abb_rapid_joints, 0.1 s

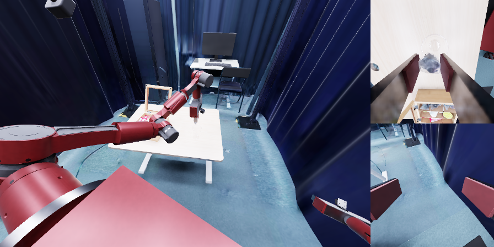R joints 114 -76 -83 -88 16 67 -7, 630 -437 -14, 74 -2 -67, -3 -100 0, 92. L joints -151 -100 106 -57 -10 113 55, 703 317 167, 7 -2 -100, -97 -24 -6, 30. Torso joints 431. Base. Head 31 39. Camera 83 30 674, 67 40 -63, 51 -86 0
T_ROB_R: MoveAbsJ [114.3,-75.8,-82.8,-88.5,16.2,66.9,-6.5], vmax, fine, tool0;
T_ROB_R: g_MoveTo 91.6;
T_ROB_L: MoveAbsJ [-150.6,-99.6,106.1,-57.2,-10.1,113.4,55.4], vmax, fine, tool0;
T_ROB_L: g_MoveTo 29.7;
Set_torso [430.6];
Set_base [0.0,0.0,0.0];
Set_head [31.3,38.9];

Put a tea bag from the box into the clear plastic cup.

T_ROB_L: MoveAbsJ [-150.0,-100.2,106.4,-57.0,-9.8,113.5,54.9], vmax, fine, tool0;
T_ROB_L: g_MoveTo 24.9;
Set_head [31.2,38.9];
